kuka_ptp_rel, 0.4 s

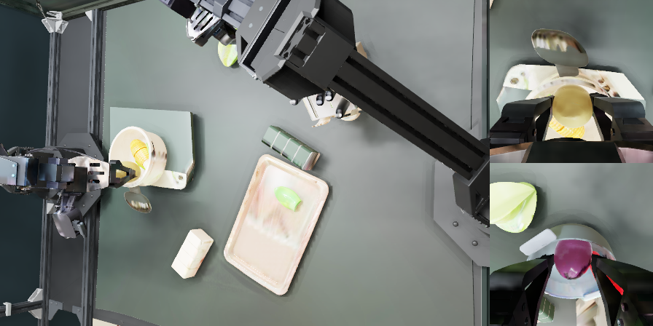R joints -35 36 -23 1 89 21, 261 -67 57, -20 -14 -97, 60 -80 -1, 41. L joints -2 -15 44 3 62 88, 3 213 95, -1 0 -100, -1 100 0, 33. Camera 0 -500 746, 4 55 -84, 4 -84 -55

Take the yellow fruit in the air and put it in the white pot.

R: PTP_REL {A1 0.07, A2 -0.34, A3 0.07, A4 0.06, A5 0.02, A6 -0.02}
R: GRIP(25.1)
L: PTP_REL {A1 -0.09, A2 0.58, A3 0.89, A4 0.05, A5 -1.70, A6 -0.33}
L: GRIP(46.4)
